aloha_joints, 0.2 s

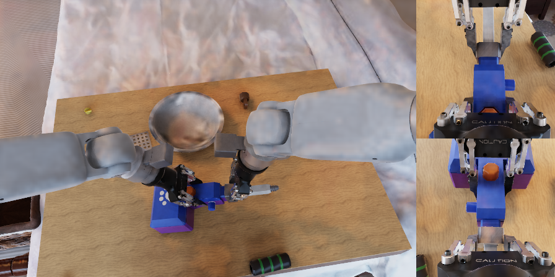R joints -110 -72 60 107 86 -24 -27, 413 -64 198, 0 19 -98, 100 -3 0, 38. L joints 138 46 -83 -104 -65 14 29, 414 4 169, -1 -63 -78, -100 2 0, 42. Camera 86 -6 977, 53 0 -85, 0 -100 0
[2.417, 0.803, -1.444, -1.818, -1.127, 0.238, 0.499, 0.42, -1.923, -1.261, 1.052, 1.862, 1.510, -0.411, -0.471, 0.37]

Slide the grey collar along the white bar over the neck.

[2.417, 0.805, -1.445, -1.820, -1.127, 0.239, 0.498, 0.28, -1.937, -1.273, 1.069, 1.857, 1.523, -0.410, -0.459, 0.24]
